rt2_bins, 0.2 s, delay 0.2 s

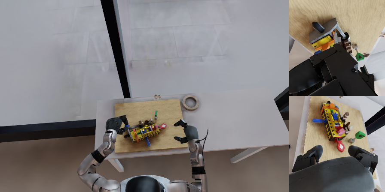R 308 -181 149, 31 75 -59, 90 -2 44, 55, tips -14 43 129, -15 106 126, -47 34 57. L 346 93 155, 8 -68 -73, 96 -14 24, 8, tips 21 70 118, 26 85 123, 51 33 44. Camera -41 -21 1173, 49 0 -87, -3 -100 -2

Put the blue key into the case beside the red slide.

0 128 128 128 128 128 128 93 128 128 128 128 128 128 128 128 128 125 114 133 103 135 139 255 128 128 128 128 128 128 128 128 128
